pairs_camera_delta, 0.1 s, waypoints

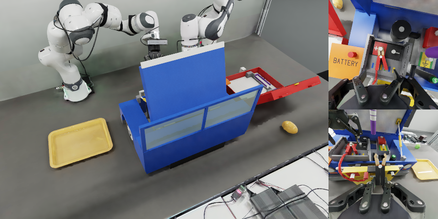R -51 -244 1406, 9 100 0, -95 9 -31, 30. L 154 -175 1318, 11 77 62, -78 46 -43, 85. Camera 1077, 0 -70 -71

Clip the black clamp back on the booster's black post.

R: position x=-16 y=-4 z=+25 rotation rx=-17.8 ry=+6.9 rz=-8.1 grip=-30 | L: position x=-1 y=+4 z=+5 rotation rx=+1.3 ry=-1.7 rz=+0.7
